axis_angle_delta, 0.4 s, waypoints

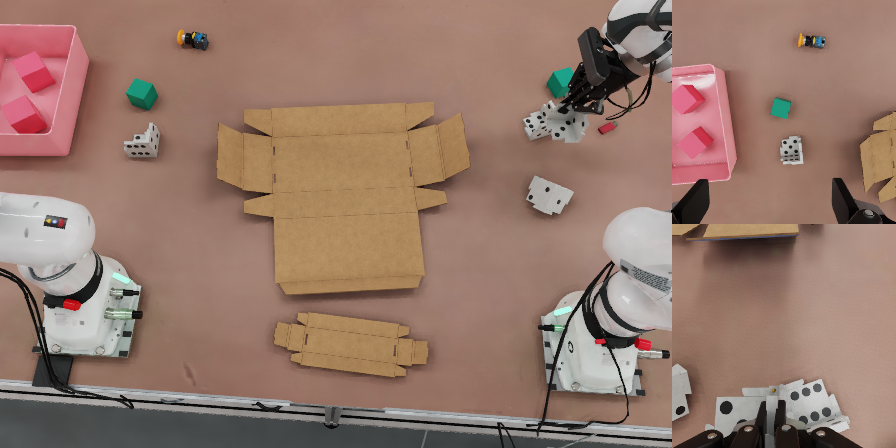R 466 -475 136, -4 41 -91, 99 11 0, 9. L 506 512 505, 0 2 -100, -3 -100 -2, 89. Camera -302 3 1166, 39 1 -92, 7 -100 2

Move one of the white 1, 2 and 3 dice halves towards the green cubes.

right position: -4.8 -11.2 -4.2; rotation: -0.08 0.03 1.00 8.7; gripper: 0.0
